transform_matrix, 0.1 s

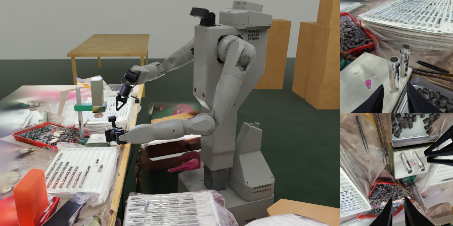R 606 -122 175, 45 7 -89, 32 92 24, 14. L 677 -31 64, 15 -95 -26, -99 -16 2, 28. Camera 950 1770 840, -31 -89 -34, -94 33 0
right matrix: -0.837 0.315 0.448 0.606 0.386 0.919 0.074 -0.122 -0.388 0.235 -0.891 0.175; gripper: 0.014
left matrix: 0.059 -0.987 0.151 0.677 -0.259 -0.161 -0.952 -0.031 0.964 0.017 -0.265 0.064; gripper: 0.028

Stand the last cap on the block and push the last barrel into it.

right matrix: -0.751 0.571 0.332 0.595 0.632 0.767 0.110 -0.162 -0.192 0.293 -0.937 0.171
left matrix: 0.020 -0.991 0.133 0.683 -0.423 -0.129 -0.897 0.022 0.906 -0.038 -0.421 0.073
